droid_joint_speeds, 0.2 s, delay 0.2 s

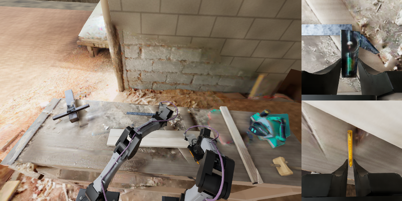R joints -19 98 54 -41 -4 -48, 253 -333 17, 11 3 -99, 49 -87 3, 11. L joints -37 146 121 -26 -26 -28, 519 -94 20, 71 0 -70, 0 -100 0, 37. Camera -48 -34 894, 67 3 -75, 7 -100 3

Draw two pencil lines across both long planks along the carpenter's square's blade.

[0.00, -0.22, 0.23, -0.24, 0.00, -0.01, 0.66, 0.01, -0.07, 0.21, -0.20, 0.02, 0.00, 0.35]
